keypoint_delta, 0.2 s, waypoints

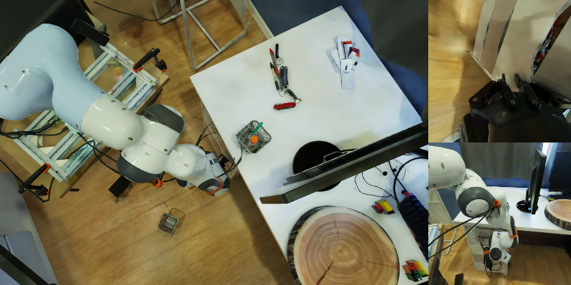R 57 1332 176, 54 79 29, 50 -57 65, 31. Camera 1038, 0 98 21, 100 0 0

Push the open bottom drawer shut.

R520498513508494509503496501
